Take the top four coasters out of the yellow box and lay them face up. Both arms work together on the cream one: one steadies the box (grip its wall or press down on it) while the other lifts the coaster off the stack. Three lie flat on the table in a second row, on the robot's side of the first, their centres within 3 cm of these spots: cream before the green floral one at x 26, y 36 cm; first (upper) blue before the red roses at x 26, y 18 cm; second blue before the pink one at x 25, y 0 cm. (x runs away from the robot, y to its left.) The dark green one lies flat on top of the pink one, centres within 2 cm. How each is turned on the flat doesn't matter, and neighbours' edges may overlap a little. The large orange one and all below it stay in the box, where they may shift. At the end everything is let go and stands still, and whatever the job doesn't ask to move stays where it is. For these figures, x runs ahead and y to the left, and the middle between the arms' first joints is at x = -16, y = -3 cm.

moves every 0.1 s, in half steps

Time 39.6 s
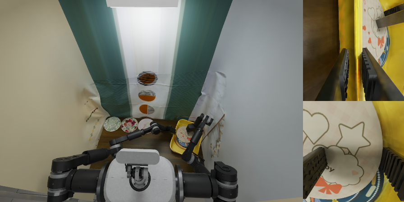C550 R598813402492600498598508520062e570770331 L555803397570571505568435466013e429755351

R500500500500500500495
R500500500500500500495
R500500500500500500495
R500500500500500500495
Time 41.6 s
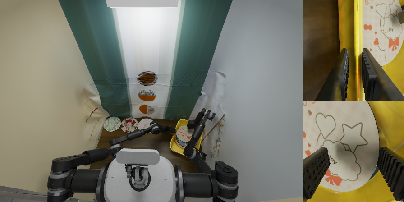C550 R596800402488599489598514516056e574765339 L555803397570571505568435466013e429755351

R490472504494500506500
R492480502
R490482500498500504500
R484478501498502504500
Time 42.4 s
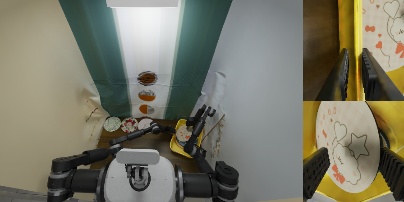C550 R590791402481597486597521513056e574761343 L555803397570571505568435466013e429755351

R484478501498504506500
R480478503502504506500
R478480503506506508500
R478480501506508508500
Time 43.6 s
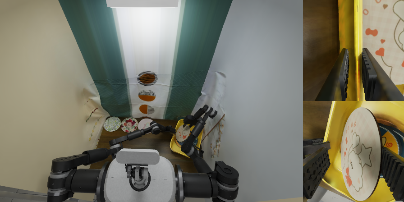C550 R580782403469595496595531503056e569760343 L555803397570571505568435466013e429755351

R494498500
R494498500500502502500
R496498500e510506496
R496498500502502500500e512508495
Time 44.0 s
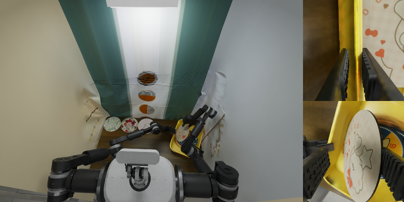C550 R578782403467595497595533502056e569760343 L555803397570571505568435466013e429755351

R500500500
R498498500
R496498500500502500500
R496498500
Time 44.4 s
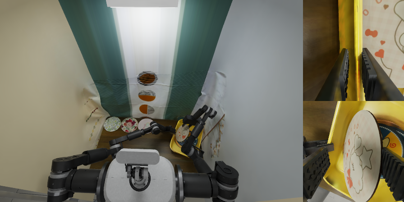C550 R578782403468595498595532501056e569761342 L555803397570571505568435466013e429755351

R496498500502502500500
R496498500e510508496
R496498500e512508495
hold
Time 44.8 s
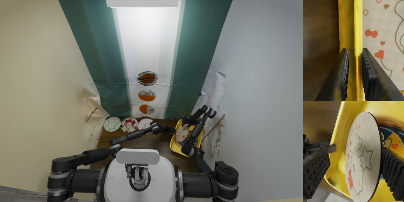C550 R577781404468595499595532501056e570761341 L555803397570571505568435466013e429755351

hold
hold
hold
R500500500500500500490
hold
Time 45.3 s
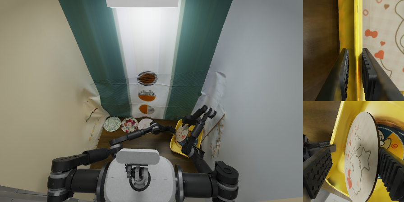C550 R577781404468595499595532501051e570761341 L555803397570571505568435466013e429755351

R500498500500500500460
R500498500500500500460
R500496500500502500468
R500494500500500500488
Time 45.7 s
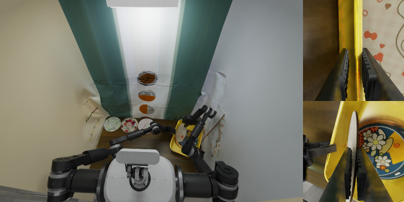C550 R577781403468595499595532500005e570761341 L555803397570571505568435466013e429755351

R500494500e514504499
R500494500e516504499
R504496500
R502494500
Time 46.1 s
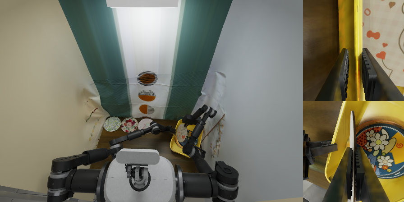C550 R577780403468595499595532501003e572762342 L555803397570571505568435466013e429755351

R498484498504504500498 L498500500500500500514
R498476498508508500498 L498498500500498500513
R498472496510508500498 L498496500500498500508
R496470496508508500499 L498496500
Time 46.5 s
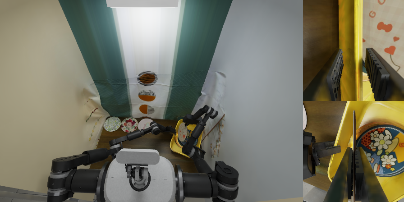C550 R577775403469595505595531498002e571762341 L554803396570571505569435467026e428755351

R496472496508508500499 L496496500
R496484498506504500499e506504498 L496496500
R496482496506504500499e508504498 L494492500500500500520e502508492
R500478496506506500499 L492490500500500500520e500510492
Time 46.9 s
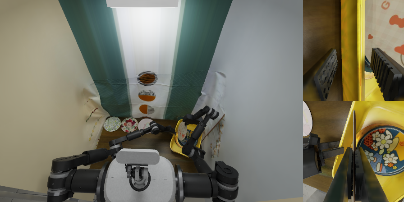C550 R576770402469594511595532495002e570762341 L553802397569572505569435467042e428756351

R500476496506506500499 L492490500500500500506
R498476496506506500499 L494488500
R498478498506506500499 L494488500
R498480498506504500499 L494490500
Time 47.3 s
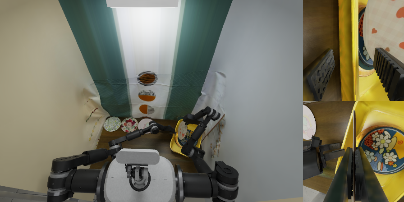C550 R576766401470594516595532492002e570762341 L552800396570572504569435467046e427756351

R498486498506504500499 L494494502
R496482498506506500499e508504498 L492488500500500500534
R496474496508506500499e510504500 L490482500500498500534
R500472496508506498499 L490480500500498498519
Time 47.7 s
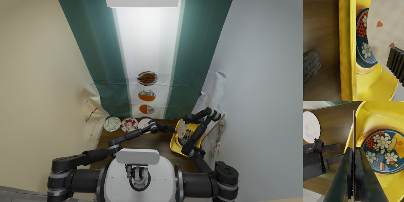C550 R575762401471593522594532490002e570762341 L551797396570572505569435467079e426757351

R498472496508508500499 L490482500
R498470496510508500499 L488482503
R498482496506504500499 L494488502
R498494498e512502499 L498496502
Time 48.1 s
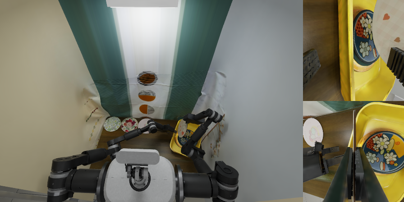C550 R575757400472592528594532488002e569762341 L549794396570571505568435467080e424757352

Re512504499
hold
hold
hold
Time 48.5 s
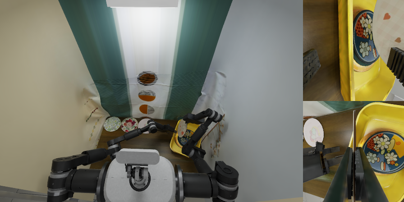C550 R575757400472592528594532487002e570762341 L549794396570571505568435467080e424757352

hold
hold
L492500506500500502500e498500502
L469500526504500506500e492500504
L437498553509498512500e482504505
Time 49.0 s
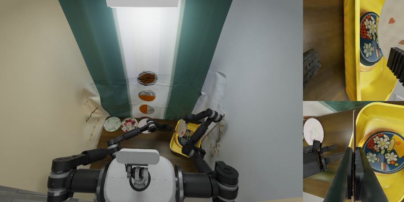C550 R575757400472592528594532487002e570762341 L545795400567574506571438466080e422757352

L402498577509496518500e472506507
L368496593511496521500e464506510
L337494606511494525500e458508510
L305490610509490530500e452508510
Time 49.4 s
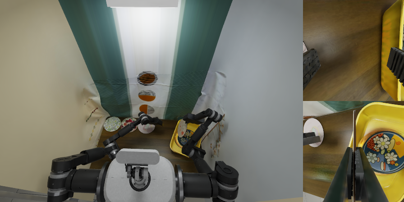C550 R575757400472592528594532487002e570762341 L520794416555582513580452464080e417759353

L277486603506488532500e448506509
L254480590504486534500e446506509
L237476571500484534500e446506507
L232472545494484534500e446504507
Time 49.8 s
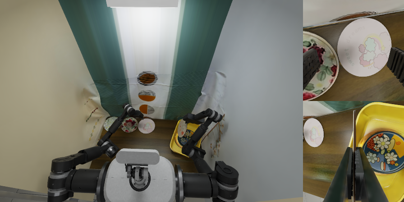C550 R575757400472592528594532487002e570762341 L462791435528595518593478471080e405760355

L235468519489482531500e448502507
L249464492487480527500e450502502
L270464469485480521500e454502500
L299466452483482517500e458500500
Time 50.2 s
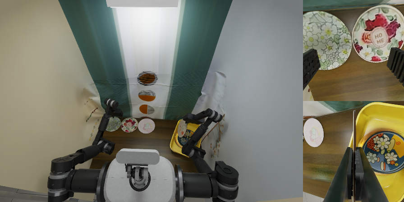C550 R575757400472592528594532487002e570762341 L417784433509599511598493483080e396761356

L335468444483484513500e464500502
L371472446486486509500e472500499
L410478456490488504500e480500499
L451488474494492502500e488500501
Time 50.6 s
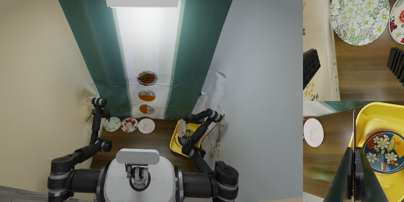C550 R575757400472592528594532487002e570762341 L388779421501600500600499494080e390761356

L482496491e494500500
L496500498
hold
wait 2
R496500504e498500500
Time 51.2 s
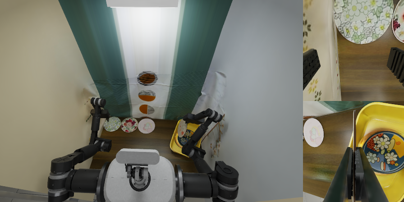C550 R575757400472592528594532487002e570762341 L386778421500600499600499495080e389761356

R487502515502498498499e496502498
R471504527506496498499e492504494
R454508540510494498499e486506491
R434510551512494497499e481508489
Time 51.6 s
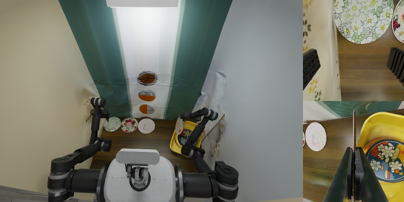C550 R568758408473591533595531492002e568763340 L386778421500600499600500495080e389761356

R411512556514492497499e479508487
R391516559514488499499e477510485
R369518559516488503499e473510483
R346520554516488507499e471510479
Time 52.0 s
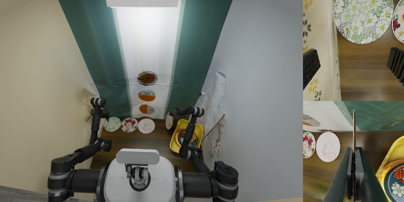C550 R544760421469585542594533502002e564765337 L386778421500600499600500495080e389761356

R324524543514486509499e471510479
R309528529513486513499e471510477
R296532512511486519499e471512475
R287538494507488524499e471512473
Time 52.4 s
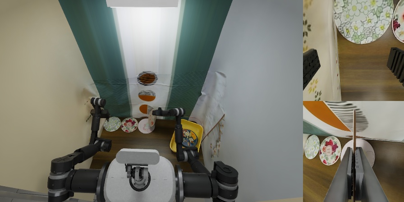C550 R504765428455576547589544513002e558767332 L386778421500600499600500495080e389761356

R286544474503488526499e471512471
R290546456499490528499e471512471
R299550444495494530499e473510473
R310552433491494530499e475510473
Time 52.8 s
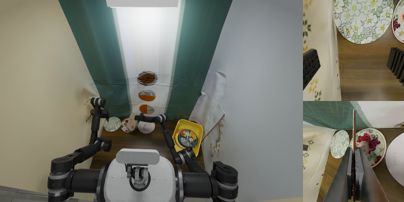C550 R460774420436563544575564517002e552769327 L386778421500600499600500495080e389761356

R328556424487496529499e475508475
R346556421485500529499e477508475
R366556422485502527499e479508475
R386556425485502523499e481506479
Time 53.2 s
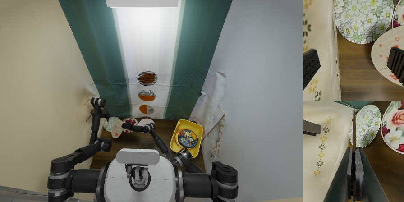C550 R430784405424552539560580509002e548771322 L386778421500600499600500495080e389761356

R404552431485504521499e483504481
R421548440485506519499e485504483
R437544447487504517499e487504485
R452538456489504513499e489502487
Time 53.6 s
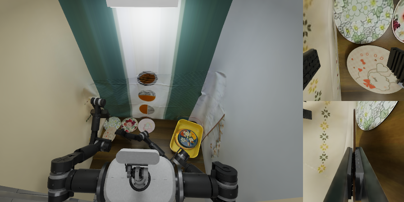C550 R414793394419545538548588498002e545772319 L386778421500600499600500495080e389761356

R464532466490506508499e492502490
R475520475494504508499e494502492
R487512487e496502494
R496508494e498500498
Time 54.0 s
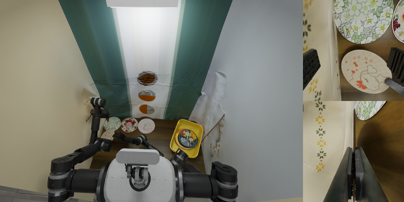C550 R410797389418542538543590494002e544772317 L386778421500600499600500495080e389761356

hold
hold
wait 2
R498510500498500500499
R498524500
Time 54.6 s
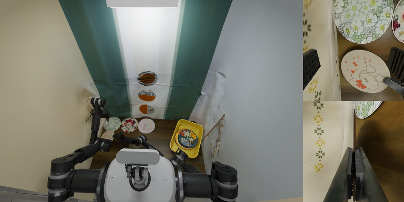C550 R409799389418542537543590493002e544772317 L386778421500600499600500495080e389761356

R500518500
R502510500498500500514
R500508500500500500512e511496517
R502512500500500500522e511498517
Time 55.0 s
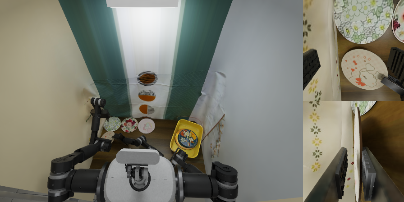C550 R409801388417542537542590492020e544772318 L386778421500600499600500495080e389761356

R506514502502500498516
R504518502500500498523
R502518500500500500518
R502518500500500500524
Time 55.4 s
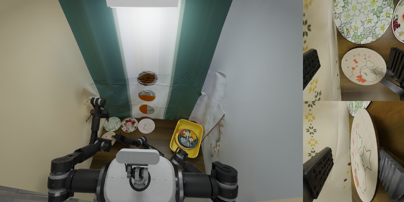C550 R409804388417542537543590492054e545772319 L386778421500600499600500495080e389761356

R500516500500500500518
R498512502500500500520
R496506500500500500514
R508502498500500498505
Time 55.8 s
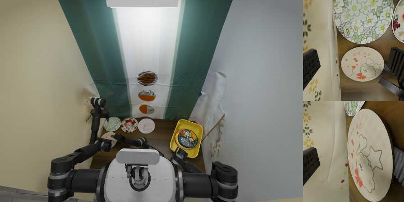C550 R410806389418543537543590492080e546772319 L386778421500600499600500495080e389761356

R520500497
R522498499
R522502499
R520500499
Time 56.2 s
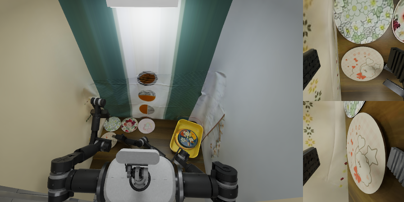C550 R413805388418543537543590493080e549774318 L386778421500600499600500495080e389761356

R520500499
R518500499
R512490499500500500480
R508478500500500500480
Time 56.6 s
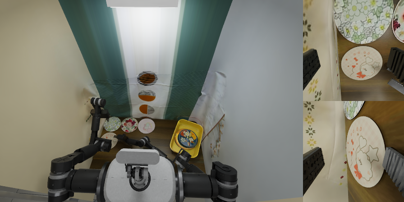C550 R416804388418543537544590493066e551775318 L386778421500600499600500495080e389761356

R508472500500500502491
R508472500
R506478502
R502488502
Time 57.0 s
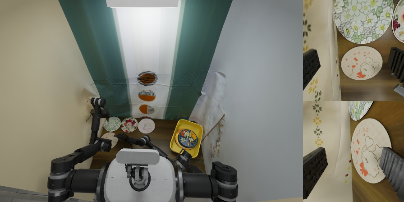C550 R417799388417542537543590493062e552776317 L386778421500600499600500495080e389761356

hold
hold
hold
R504500502502500498500e500500500
R510496508506498494500e500500500
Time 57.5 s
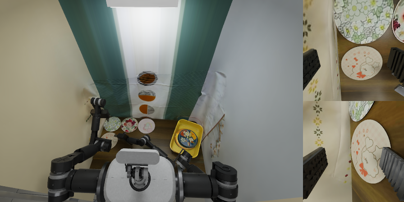C550 R418799388418543537544589494062e552776317 L386778421500600499600500495080e389761356

R519490519509496490500e502498502
R532486530513496485500e502498506
R546482542517496479500e504498506
R563480553521494475500e504496508
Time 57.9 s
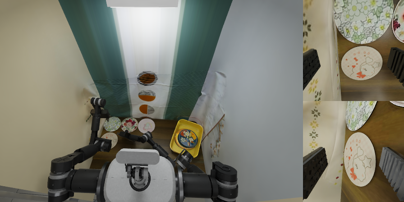C550 R426797394423550539556582505062e553775318 L386778421500600499600500495080e389761356

R579476564521494471500e506496508
R598478573520496467500e506496510
R616474580520498463500e507494512
R640478585518500459500e509494512
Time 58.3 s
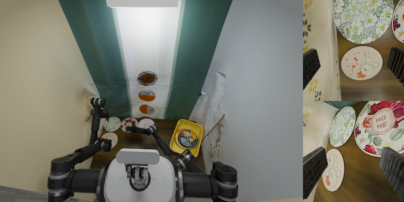C550 R448793409437564545576562519062e554774320 L386778421500600499600500495080e389761356

R662476584516502457500e511494513
R682478577510506455500e513494513
R702482568504508456500e513494515
R715482554498508456500e515494515
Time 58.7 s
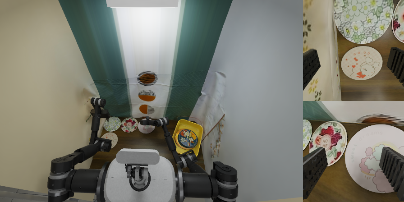C550 R488791424463579550593531520062e556773323 L386778421500600499600500495080e389761356

R724484531490510458500e515492515
R725486509484514463500e515492515
R720488487478516469500e517492515
R708490464473516475500e517492515
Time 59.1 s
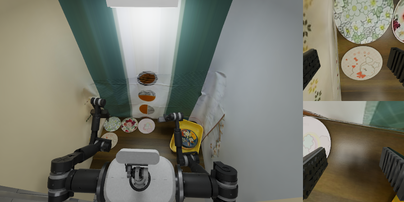C550 R530789424488590542599508511062e559772326 L386778421500600499600500495080e389761356

R692492445471516479500e517492515
R667492432469516487500e517494513
R642492423470516493500e515494513
R618492422472514497500e515494511
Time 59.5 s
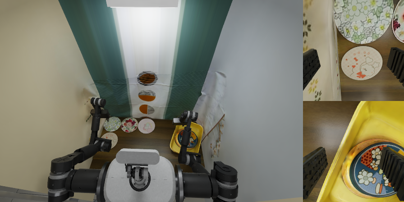C550 R569788408503598517600497499062e563770329 L386778421500600499600500495080e389761356

R594492423474514501500e514496509
R571494432478512505500e512496509
R551494445482510505500e510496508
R534494458486508505500e506496506
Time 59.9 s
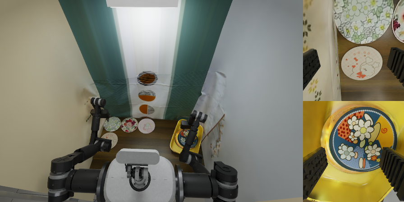C550 R582786394501600501600499492062e565770330 L386778421500600499600500495080e389761356

R519496477494504504500e504498504
R508498494e502500500
hold
hold
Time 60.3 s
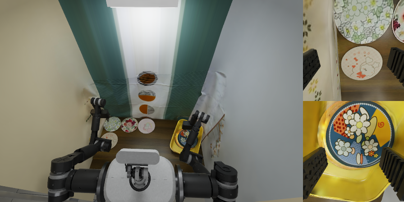C550 R584786392500600500600500490062e565769331 L386778421500600499600500495080e389761356

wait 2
L508502506500502500500e502500502
L529506519504504498500e506498502
L558514533508508496500e512500501
L590522546510512496500e520500501
